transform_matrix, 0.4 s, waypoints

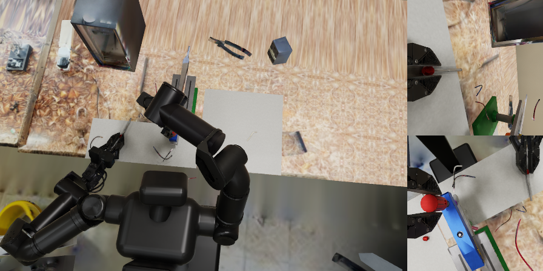R 335 23 221, 1 3 -100, 90 -44 -1, 30. L 332 287 23, 89 -24 -39, -26 -97 0, 15. Camera -20 -146 1445, 28 3 -96, 13 -99 0
right matrix: 0.445 0.896 0.007 0.335 0.895 -0.445 0.025 0.023 0.026 -0.005 -1.000 0.221; gripper: 0.030
left matrix: 0.380 -0.261 0.887 0.332 -0.104 -0.965 -0.240 0.287 0.919 -0.001 -0.394 0.023; gripper: 0.015

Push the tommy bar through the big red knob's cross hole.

right matrix: 0.439 0.898 0.001 0.334 0.898 -0.439 0.024 0.023 0.022 -0.010 -1.000 0.221; gripper: 0.000
left matrix: 0.373 -0.270 0.888 0.332 -0.112 -0.963 -0.245 0.287 0.921 -0.008 -0.389 0.069; gripper: 0.000
